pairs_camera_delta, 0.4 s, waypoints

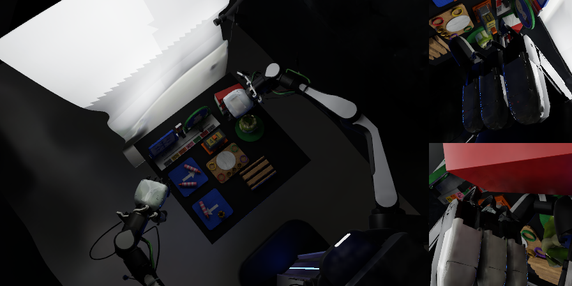R 92 -125 1440, 14 55 83, 91 -41 11, 15, tips 41 92 66, 43 51 71, 23 74 5, 38 72 -9, 49 71 -26. L -163 199 1217, 61 31 73, 15 -95 27, 42, tips 33 -106 75, 34 -37 78, 17 -76 7, 31 -76 -4, 42 -79 -24. Camera 1392, 0 -28 -96

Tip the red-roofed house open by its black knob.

R: position x=-10 y=-33 z=-30 rotation rx=+10.0 ry=-4.7 rz=+1.4 grip=-15 thumb thumb_x=+0 thumb_y=+0 thumb_z=+0 | L: position x=+0 y=+0 z=+0 rotation rx=+0.0 ry=-0.1 rz=+0.1 grip=-3 thumb thumb_x=+0 thumb_y=+0 thumb_z=+0 index index_x=+0 index_y=+0 index_z=+0
